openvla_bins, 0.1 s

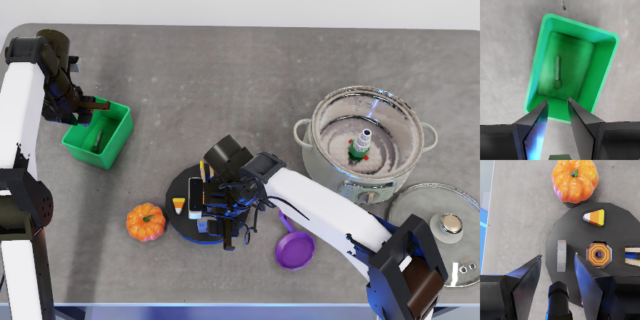R -58 118 856, -44 46 77, -5 -87 49, 38. L -344 -80 938, 1 38 92, 100 7 -4, 23. Camera 904, 1 -48 -88

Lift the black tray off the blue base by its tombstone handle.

127 130 131 128 128 128 110 128 128 128 128 128 128 66
